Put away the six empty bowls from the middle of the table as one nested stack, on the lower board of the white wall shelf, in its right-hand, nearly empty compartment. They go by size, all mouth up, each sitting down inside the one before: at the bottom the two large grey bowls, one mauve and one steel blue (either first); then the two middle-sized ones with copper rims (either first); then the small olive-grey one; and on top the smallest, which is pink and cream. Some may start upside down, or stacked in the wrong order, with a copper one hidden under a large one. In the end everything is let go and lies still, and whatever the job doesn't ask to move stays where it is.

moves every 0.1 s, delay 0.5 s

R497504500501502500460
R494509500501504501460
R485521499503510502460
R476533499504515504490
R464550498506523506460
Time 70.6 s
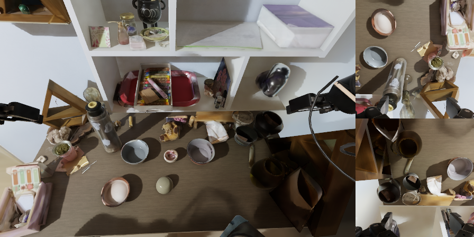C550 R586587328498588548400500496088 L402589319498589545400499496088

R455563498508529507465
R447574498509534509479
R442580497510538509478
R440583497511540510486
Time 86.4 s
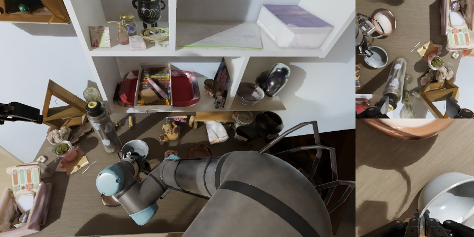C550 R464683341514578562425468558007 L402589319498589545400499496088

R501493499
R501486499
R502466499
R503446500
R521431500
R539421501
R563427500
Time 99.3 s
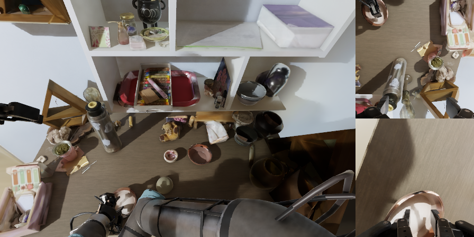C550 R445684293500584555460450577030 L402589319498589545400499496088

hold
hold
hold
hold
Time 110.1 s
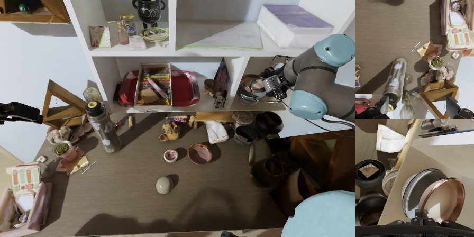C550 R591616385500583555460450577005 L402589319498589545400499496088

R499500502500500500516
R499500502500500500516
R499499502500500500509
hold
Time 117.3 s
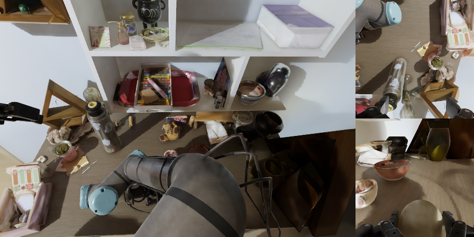C550 R492689314587541527530500405071 L402589319498589545400499496088

R500488500499502503490
R500472499502508507490
R500458499504513511490
R500454499520524515490
R499455499535534518490
R499461499552544520490
R499467499564551520490
R499474500572556520490
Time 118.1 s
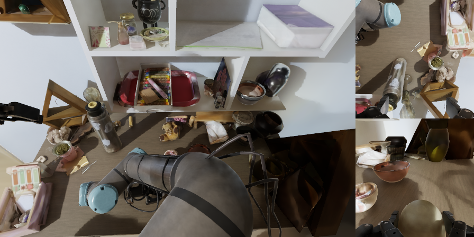C550 R492687314587542526529500404071 L402589319498589545400499496088

R499478500577558520490
R499485500580558520490
R499490501584559520490
R499498501588558520490
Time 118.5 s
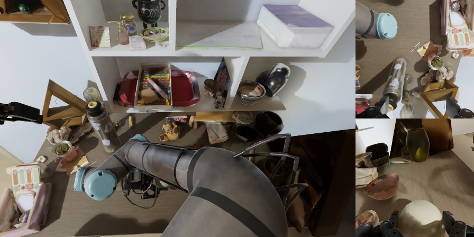C550 R492676313585550516502527404071 L402589319498589545400499496088

R500504501591558519490
R500511501594557519490
R500516501597557518490
R500521501596554516490
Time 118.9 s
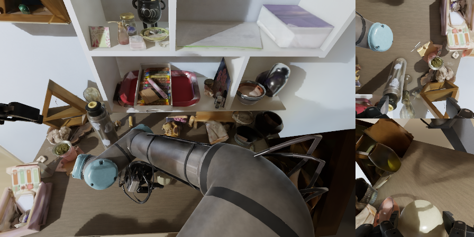C550 R492670313582556509459571443071 L402589319498589545400499496088

R500524501594552515490
R500524501586546513490
R500525501577541511490
R500522500564534509490
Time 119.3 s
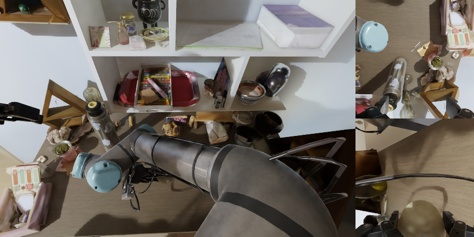C550 R492670314579559513439578513071 L402589319498589545400499496088

R500518500550526507490
R500513500534517505490
R500509500520510503490
R500505500510505501490
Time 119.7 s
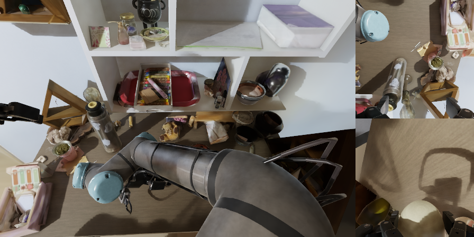C550 R492673314580557519446552566071 L402589319498589545400499496088

R500504500505502500490
R500503499
R500502500
hold
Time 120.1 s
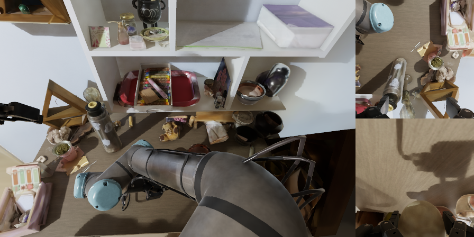C550 R492678314582551525467506594071 L402589319498589545400499496088

hold
hold
hold
hold
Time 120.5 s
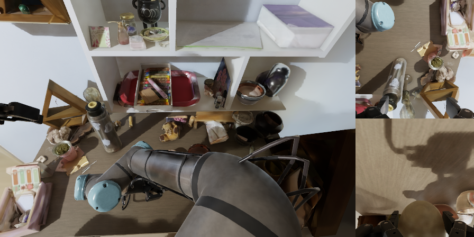C550 R492678314583550526470500595071 L402589319498589545400499496088

hold
R499504500
R499509500
R499515499
R499521499
R500521499
R500520499
R501515499
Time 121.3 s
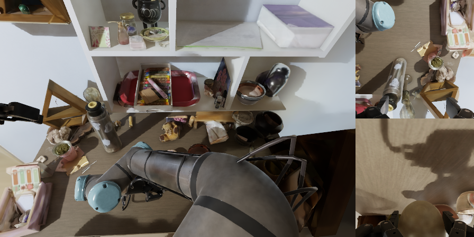C550 R492679314583549527470500595071 L402589319498589545400499496088

R501509499
R501505499500501500517
R500502500500501500517
R500501500500501500517
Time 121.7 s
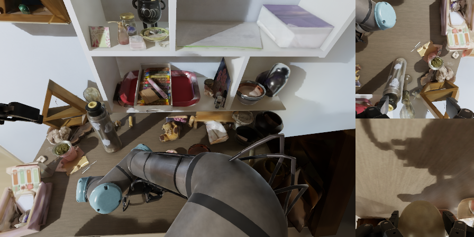C550 R492683314583549527469500595071 L402589319498589545400499496088

R500500500500500500517
R500500500500500501517
hold
hold
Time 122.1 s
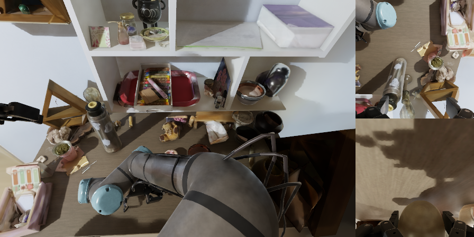C550 R492686314583549527469500595071 L402589319498589545400499496088

hold
hold
hold
hold
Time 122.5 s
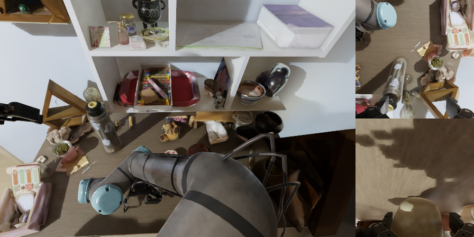C550 R492686314583549526470500595087 L402589319498589545400499496088

hold
hold
hold
R497493499
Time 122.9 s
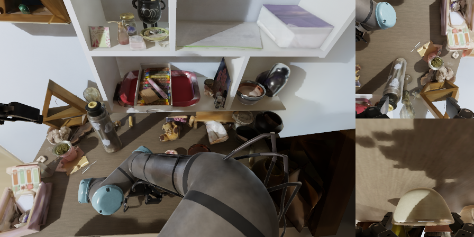C550 R492686314582550526470500595087 L402589319498589545400499496088

R495487499
R488471495500500502500
R482456492500499504500
R483456485499496519460
R485459478498493533460
R490469473497489547460
R494478469496487556490
R496484471496487556460
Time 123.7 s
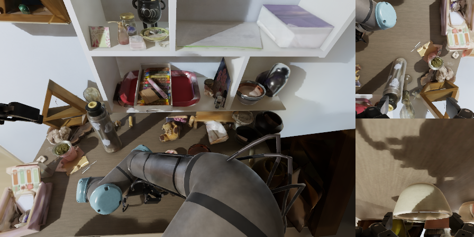C550 R491683313582550526470500595087 L402589319498589545400499496088

R497487473497487553465
R497490479498489542479
R497492484499492532478
R498495490500494520486
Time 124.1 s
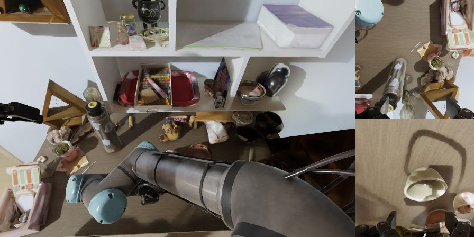C550 R488674310572564528467495594077 L402589319498589545400499496088

R499497494500497512500
R499498497500498506500
R500499498500499503500
hold
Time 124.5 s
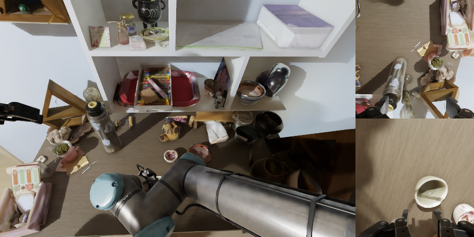C550 R487670302529591531463481591036 L402589319498589545400499496088

hold
hold
hold
hold
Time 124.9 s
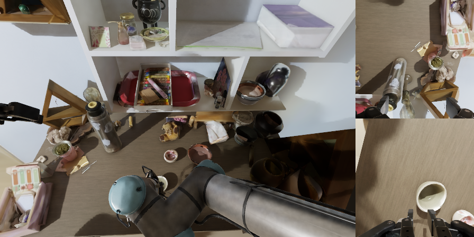C550 R487669300516594531463476590026 L402589319498589545400499496088

hold
R499508502
R498515503
R498527506
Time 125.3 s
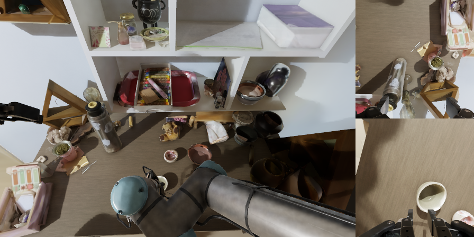C550 R487669300515594531463476590026 L402589319498589545400499496088

R498536508
R499541509
R500543509
R500538508
R501533507
R501524505500500500474
R501516503500500500474
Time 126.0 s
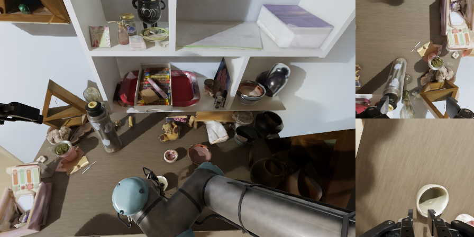C550 R486673301515594532463476590026 L402589319498589545400499496088

R501509501500500500474
R500505500
R500503500500500500485
R500502499499500499493
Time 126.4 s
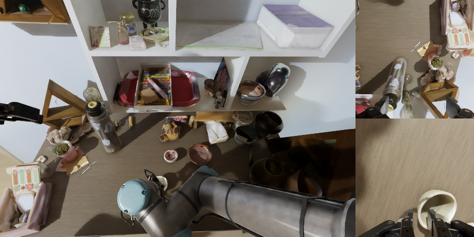C550 R486683303515594532463476590026 L402589319498589545400499496088

R501502499499500499493
R501502499499500499493
R501502499
R501502499
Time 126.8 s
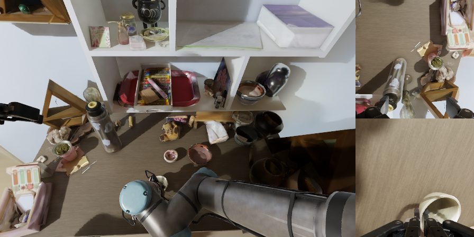C550 R486686304515594532463475589008 L402589319498589545400499496088

R501501499
R501501499
R501501499
R501501499
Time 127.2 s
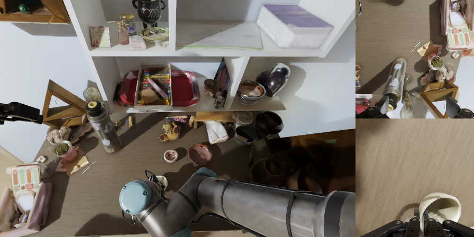C550 R486686304515594532463475589008 L402589319498589545400499496088

R501501499
R501494499
R501487499
R503466500
R503446502
R518438515
R534436526
R555451541
R571466553
R582479561
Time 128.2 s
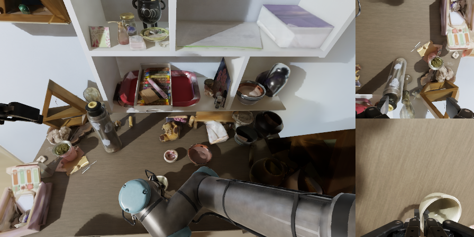C550 R487683304516594531462477590008 L402589319498589545400499496088

R589488565
R589493565
R588495564
R577501555
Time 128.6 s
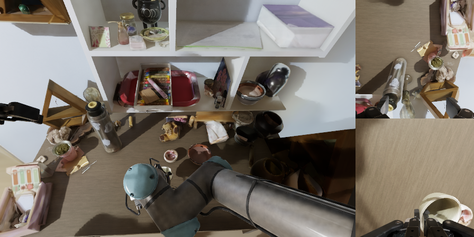C550 R493670310515594531462476590008 L402589319498589545400499496088

R567506548
R547511533
R530516521
R517513512
